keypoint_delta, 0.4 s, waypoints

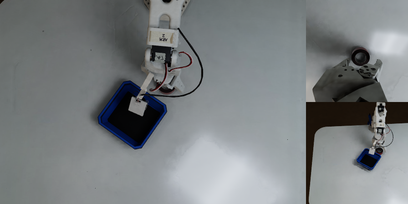R 5 656 165, -2 100 0, 87 2 -49, 57. Camera 688, -3 98 18, 100 3 0

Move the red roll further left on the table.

R502517499513499497487499511
